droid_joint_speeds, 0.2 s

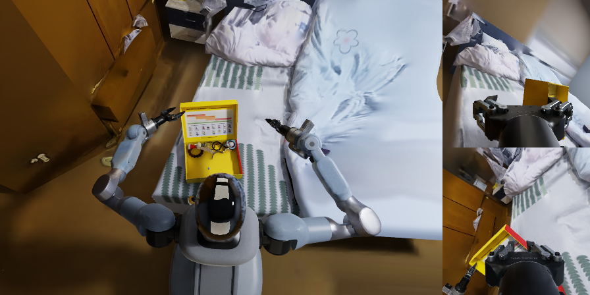R joints -10 15 -7 115 153 -21 44, 569 -221 401, 72 45 -52, -10 -69 -72, 27. L joints 12 -36 22 -63 -84 14 38, 712 268 270, 71 -69 -14, -58 -68 46, 103. Camera -142 2 1398, 48 1 -88, 6 -100 2

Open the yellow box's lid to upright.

[0.00, 0.00, 0.00, 0.00, 0.00, 0.00, 0.00, 0.74, 0.00, 0.00, 0.00, 0.01, 0.00, 0.00, 0.01, 0.00]
